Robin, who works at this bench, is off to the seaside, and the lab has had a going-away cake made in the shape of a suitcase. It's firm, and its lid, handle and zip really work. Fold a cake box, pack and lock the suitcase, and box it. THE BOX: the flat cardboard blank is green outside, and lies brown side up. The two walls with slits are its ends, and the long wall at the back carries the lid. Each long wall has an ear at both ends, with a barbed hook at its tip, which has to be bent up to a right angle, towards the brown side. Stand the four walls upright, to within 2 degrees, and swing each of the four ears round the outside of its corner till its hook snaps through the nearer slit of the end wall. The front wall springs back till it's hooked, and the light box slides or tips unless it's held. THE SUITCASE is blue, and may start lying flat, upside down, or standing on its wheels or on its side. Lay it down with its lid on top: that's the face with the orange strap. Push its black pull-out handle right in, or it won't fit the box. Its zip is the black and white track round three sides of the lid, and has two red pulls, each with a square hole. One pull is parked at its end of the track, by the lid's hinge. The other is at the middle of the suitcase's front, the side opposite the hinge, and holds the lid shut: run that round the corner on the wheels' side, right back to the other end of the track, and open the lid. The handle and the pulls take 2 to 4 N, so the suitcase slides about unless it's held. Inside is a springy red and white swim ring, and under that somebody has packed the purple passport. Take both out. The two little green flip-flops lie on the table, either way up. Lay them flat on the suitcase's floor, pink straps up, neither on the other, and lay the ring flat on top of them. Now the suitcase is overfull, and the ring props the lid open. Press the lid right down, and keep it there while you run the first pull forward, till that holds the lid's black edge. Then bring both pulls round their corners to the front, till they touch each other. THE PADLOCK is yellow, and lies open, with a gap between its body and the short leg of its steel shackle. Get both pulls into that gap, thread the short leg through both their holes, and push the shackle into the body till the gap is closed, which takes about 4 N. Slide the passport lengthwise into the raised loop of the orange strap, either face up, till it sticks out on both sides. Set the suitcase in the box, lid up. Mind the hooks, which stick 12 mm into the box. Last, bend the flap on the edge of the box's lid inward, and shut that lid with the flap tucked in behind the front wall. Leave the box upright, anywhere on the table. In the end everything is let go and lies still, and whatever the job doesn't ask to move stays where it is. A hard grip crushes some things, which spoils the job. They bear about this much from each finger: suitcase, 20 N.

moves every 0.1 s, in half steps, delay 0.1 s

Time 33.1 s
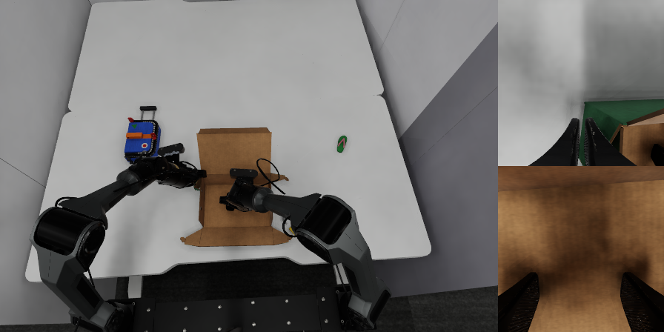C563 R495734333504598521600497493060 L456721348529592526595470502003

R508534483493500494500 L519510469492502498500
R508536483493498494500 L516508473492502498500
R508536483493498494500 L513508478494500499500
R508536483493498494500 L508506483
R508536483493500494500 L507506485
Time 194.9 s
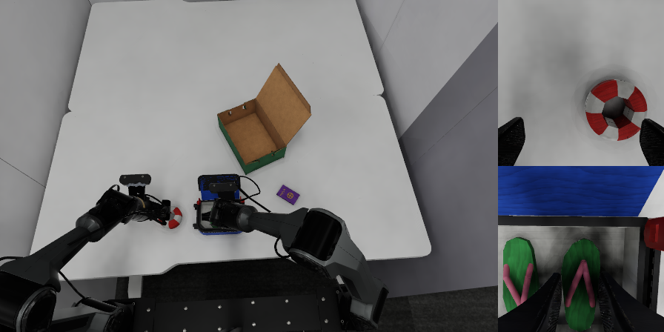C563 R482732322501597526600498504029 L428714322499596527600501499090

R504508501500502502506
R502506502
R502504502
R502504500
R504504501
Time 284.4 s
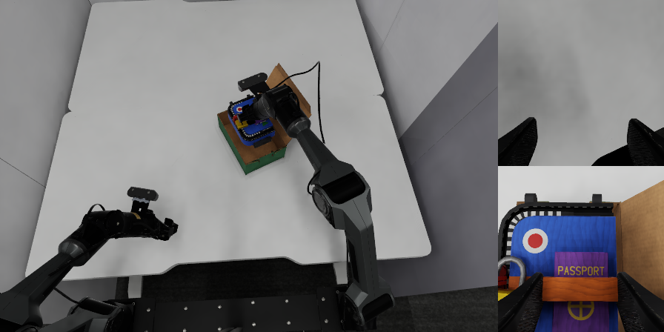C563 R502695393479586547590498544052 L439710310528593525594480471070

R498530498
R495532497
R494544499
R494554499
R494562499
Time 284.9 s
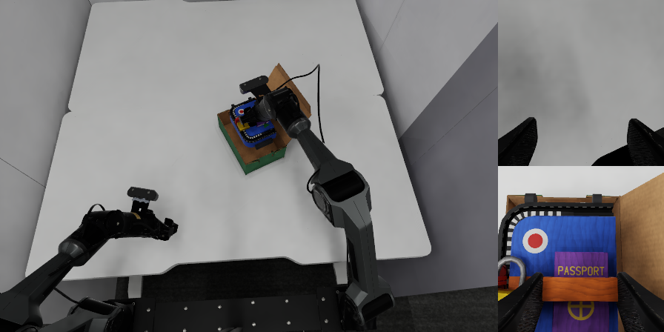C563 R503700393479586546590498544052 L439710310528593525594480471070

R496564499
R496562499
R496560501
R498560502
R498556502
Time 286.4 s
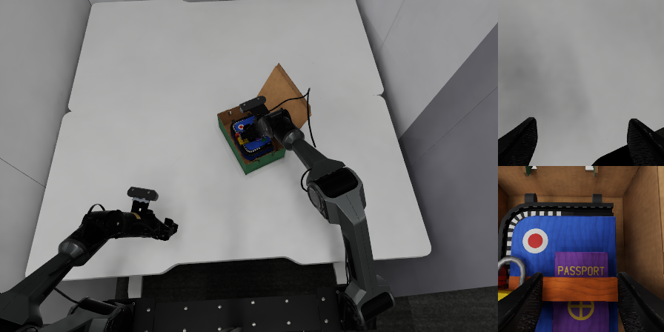C563 R502720393479586546589498545052 L439710310528593525594480471070

R502520498
R502516498
R500514498
R500514498
R500514498
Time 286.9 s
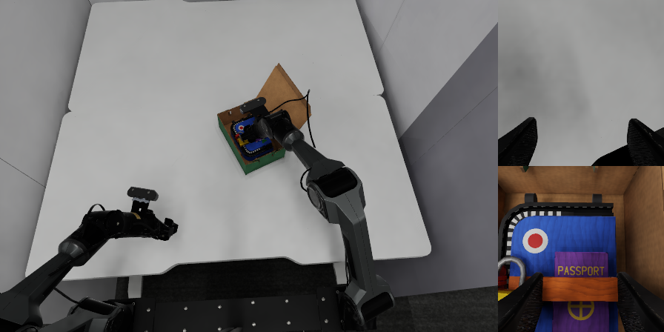C563 R503721393479586546589498545052 L439710310528593525594480471070

R500512498
R502506500
R502504500
R502504500
R502504500
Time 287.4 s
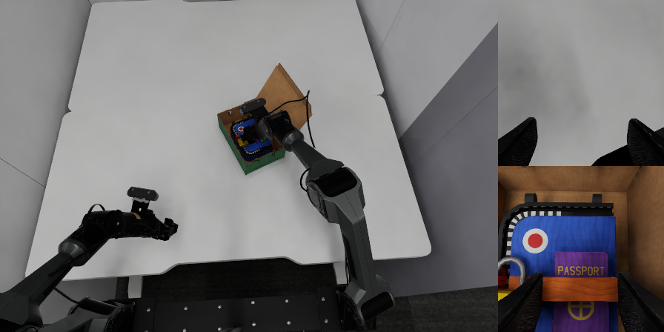C563 R502723393478587545589499545052 L439710310528593525594480471070

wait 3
R502502500500502500511
R502502500500502500511
R502504498498500500507
R501506494
R502506492
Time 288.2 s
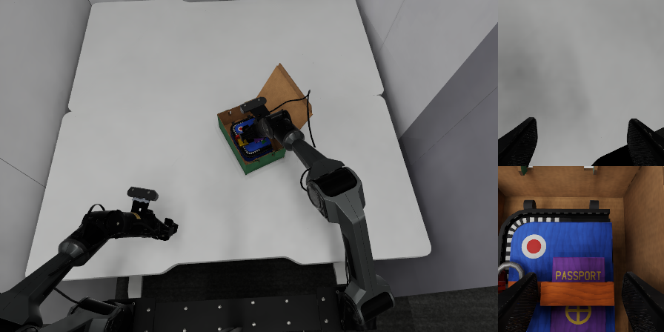C563 R502722394478586546590499544062 L439710310528593525594480471070

R502508492
R502510492
R502508492
R500478492
R499446494
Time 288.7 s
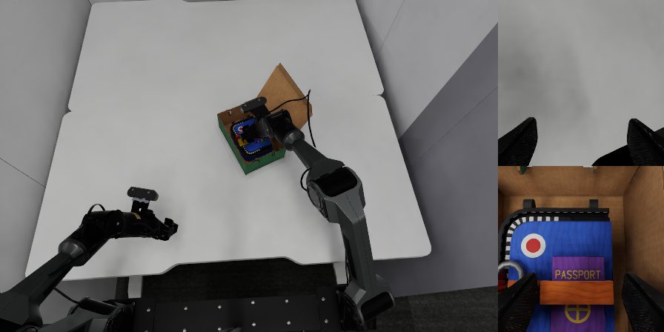C563 R503722394478586545590500544062 L439710310528593525594480471070

R498442498
R496420501
R496408501
R496422499
R500424492509500504500
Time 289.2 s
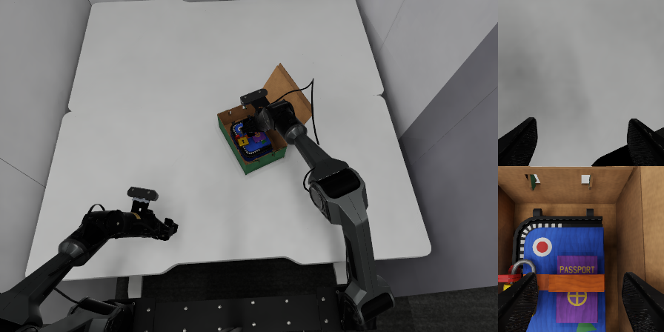C563 R503711393479587544590500544062 L439710310528593525594480471070

R505428485515500507500
R511440476524502511500 L513494527505506497500
R512450474532502513500 L526488552511510496500
R511460478534502515500 L533486566513512497500
R511462478534500515500 L540486574515510495500
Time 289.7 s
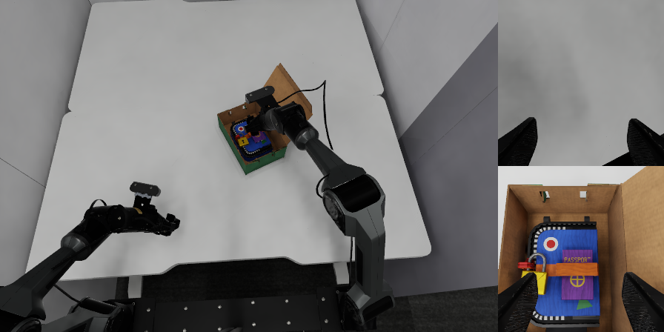C563 R506701389475581553590500543062 L441709315529592527592480467070

R513460476536500516500 L543490575515512495500
R513462478536502514500 L540492570515510497500
R517460479536502516500 L542494570515512497500
R518460475536500516500 L544494573515512497500
R516460475534498515500 L542496570515510497500
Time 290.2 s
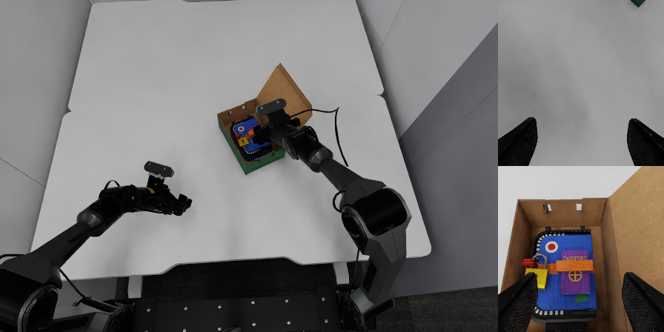C563 R509697383469567568591500541062 L449707330533588534589483458070

R516460475536500516500 L544498571515510497500
R516458475537502516500 L548500574517510497500
R517458477536504514500 L545500569515510497500
R520456476536504514500 L547502569517510497495
R520456472536502514500 L549506570516510499495
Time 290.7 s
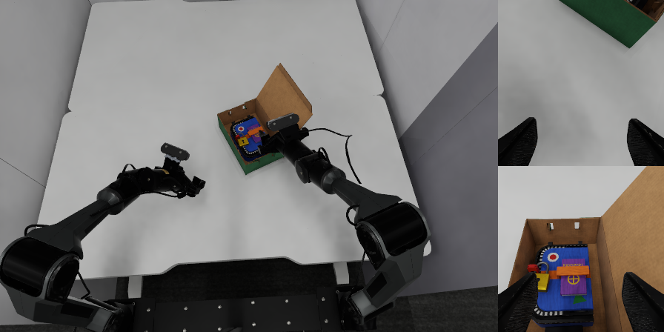C563 R513692377465549580591500540062 L458707345538583541585487449069

R518460473536502514500 L547506567516508499490
R532458482530500513500 L547510567516508499490
R547456492525498509500 L549512570516508499490
R550458494519496508500 L548512563516508499490
R557460500515494505495 L548514561516508501490
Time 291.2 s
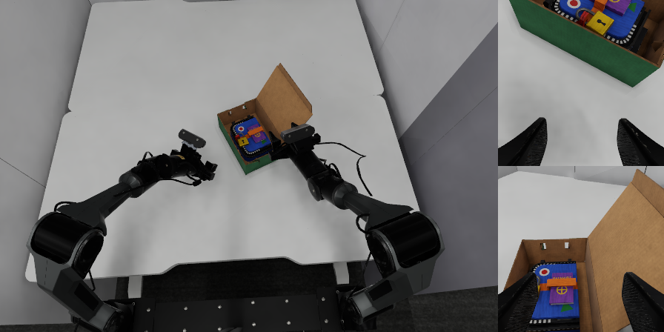C563 R521686374464531588592500539062 L468709359541578547581493442052

R564462505511492504495 L550516562518508502490
R568464506509490504494 L550518562518508502490
R562468507507490504494 L532512542512504501490
R552468507507490504494 L516506520506502499490
R541466509507492504494 L505500507502500498490
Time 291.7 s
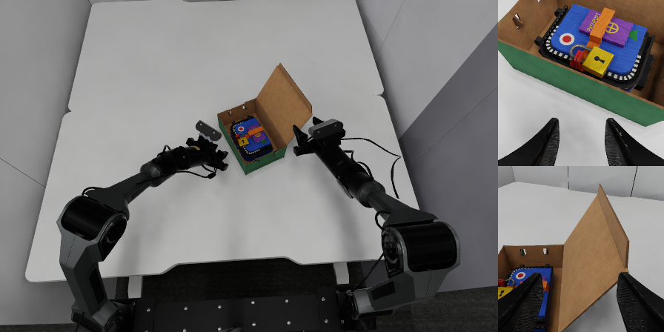C563 R535683376461528588592500540054 L476712370542574553577501437035

R533466509507492504494 L503500505500500498490
R519470506507492504494 L503500505500498498490
R510478508506494501494 L502500502500498498490
R503484513506494501494 L500502502500498500493
R501488516506496501494
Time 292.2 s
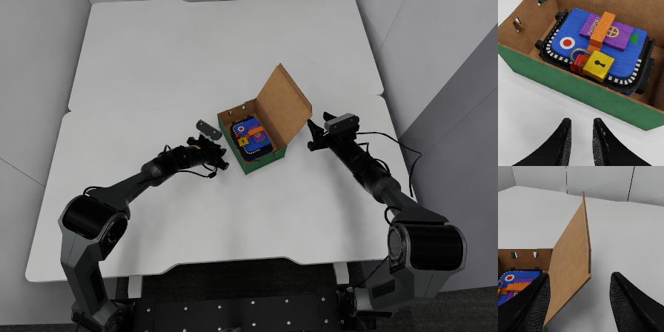C563 R543679378459526588591499542042 L477712371543573554578501437014

R501494516503496503494
R501498515
R501498515
R499498514
R496498509
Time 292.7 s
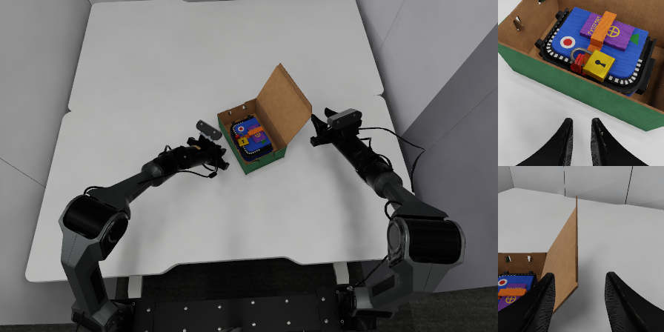C563 R545679381459525588591499542036 L477712371543573554578501437013

R493496505
R494496501
R494496501
R494496501
R492496500
R494496501
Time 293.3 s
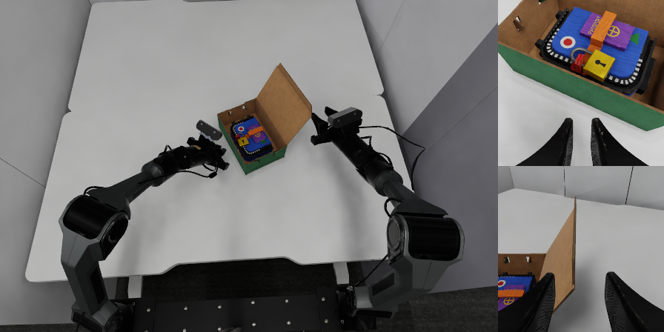C563 R546679382459525588590499543036 L477712371542573554578501437013

R496496501
hold
hold
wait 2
R491504512
R484508525
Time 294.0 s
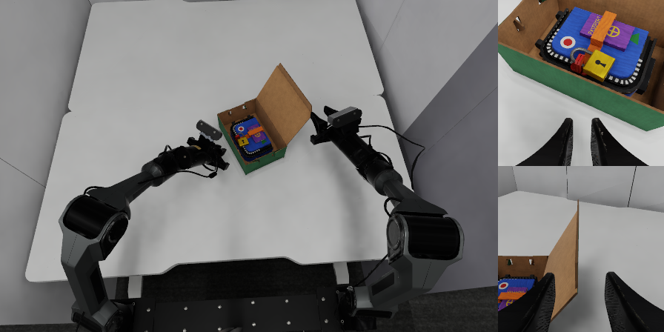C563 R545678382457524587590500544036 L477712371542573554578501437013

R481510533500502500495
R481510531500502500495
R486510526
R492510517
R493508513
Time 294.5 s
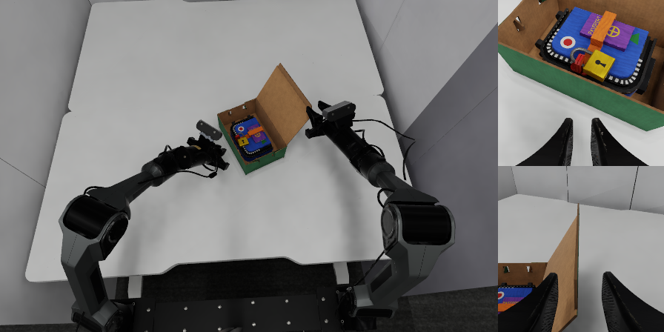C563 R542679388457522587590501544031 L477712371542573554578501437013

R493508513
R491510514
R490510516
R490510516
R494508511
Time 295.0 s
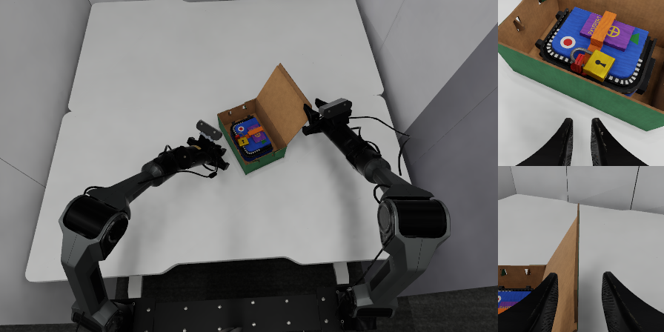C563 R540680391457522587590501544031 L477712371542573554578501437013

R497506505
R500506502
R500504502498502498469
R500504502498502498469
R500504502498502498484
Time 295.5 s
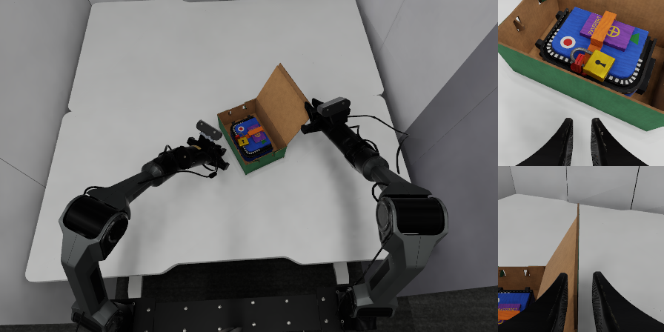C563 R540681392457522587590501544017 L477712371542573554578501437013

hold
hold
hold
hold
R502504500
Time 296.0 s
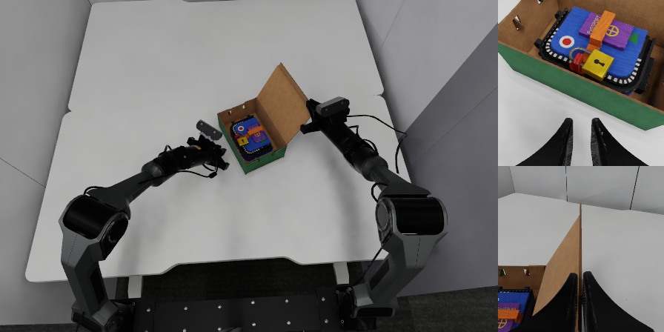C563 R539681392457523588590500544002 L477712371542573554578501437013

R502504498
R502504498
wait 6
R497502497505502485499
R493500494512502472499
R489498494519502461499
R488498491521502458499
R488498491522502456499
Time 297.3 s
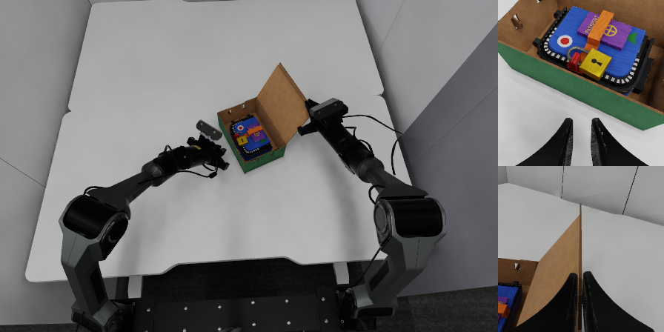C563 R539681392461523589590487543002 L477712371542573554578501437013

R488498491522500456499
R486498491522500456499
R486498491522500456499
R484496488522500456499
R484496488524500456499
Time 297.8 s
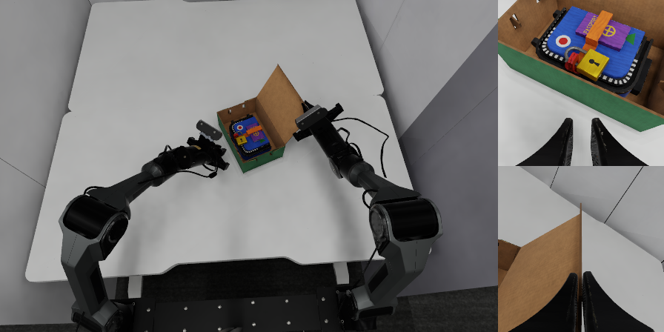C563 R537681391470521593579452537002 L477712371542573554578501437013

R484496488524498456499
R482494490526498454499
R481494492526498454499
R479492492528498453499
R479492492528496453499
